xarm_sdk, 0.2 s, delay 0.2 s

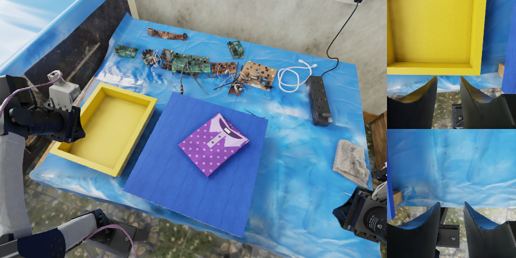R 229 -379 265, 56 7 -83, 0 -100 -8, 30. L 240 388 261, 56 -3 -83, -3 -100 1, 29. Camera 67 -34 814, 45 14 -88, 29 -96 0
right.set_servo_cartesian([228.6, -378.9, 265.4, -174.5, -33.9, -2.9])
right.set_gripper_position(296)
left.set_servo_cartesian([239.6, 387.5, 261.0, 179.3, -34.3, -1.5])
left.set_gripper_position(287)

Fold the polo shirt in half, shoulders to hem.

right.set_servo_cartesian([211.6, -388.8, 260.6, -179.1, -34.0, -2.2])
right.set_gripper_position(294)
left.set_servo_cartesian([239.5, 387.5, 261.1, 179.4, -34.3, -1.5])
left.set_gripper_position(291)
